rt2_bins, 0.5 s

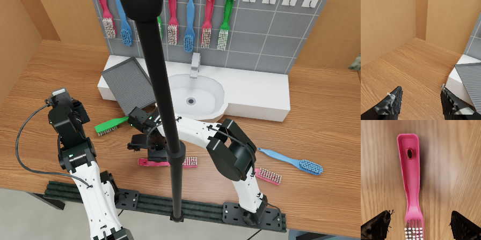R 170 102 83, 2 7 -100, 99 12 3, 59. L 213 395 285, 79 55 -26, 57 -82 0, 45. Camera -210 -34 981, 51 7 -86, 13 -99 0

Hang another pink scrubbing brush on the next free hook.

0 128 128 128 127 127 130 99 128 128 128 128 128 128 135
